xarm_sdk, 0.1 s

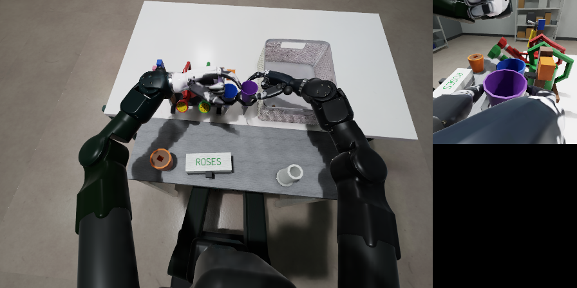R 586 4 188, -31 92 -25, 95 31 -2, 55, tips -15 71 175, -16 143 183, -23 96 122, -42 99 120, -60 102 115. L 454 64 326, -67 -74 10, 75 -65 14, 51, tips -4 89 170, -7 156 180, 4 105 117, 24 109 118, 42 111 116. Camera 171 60 717, 36 6 -93, 13 -99 -1
right.set_servo_cartesian([586.1, 4.0, 187.6, -174.5, -75.6, 102.8])
right.set_gripper_position(483)
right.move_thumb(-15.0, 71.4, 175.1)
right.move_index(-16.5, 143.4, 183.4)
right.move_middle(-23.2, 95.9, 121.9)
right.move_ring(-42.4, 99.3, 119.7)
right.move_little(-60.4, 101.7, 115.0)
left.set_servo_cartesian([454.4, 64.4, 326.3, 55.0, 79.8, -76.6])
left.set_gripper_position(459)
left.move_thumb(-4.1, 88.9, 170.2)
left.move_index(-6.6, 155.7, 180.1)
left.move_middle(4.4, 104.6, 116.5)
left.move_ring(24.0, 109.0, 117.6)
left.move_little(42.0, 111.2, 116.1)

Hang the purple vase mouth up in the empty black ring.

right.set_servo_cartesian([584.1, 4.2, 182.4, -179.5, -75.3, 108.4])
right.set_gripper_position(58)
right.move_index(-16.5, 143.3, 183.4)
left.set_servo_cartesian([454.7, 64.5, 326.1, 54.7, 79.9, -76.9])
left.set_gripper_position(517)
left.move_thumb(-4.1, 89.1, 170.2)
left.move_index(-6.5, 155.3, 180.1)
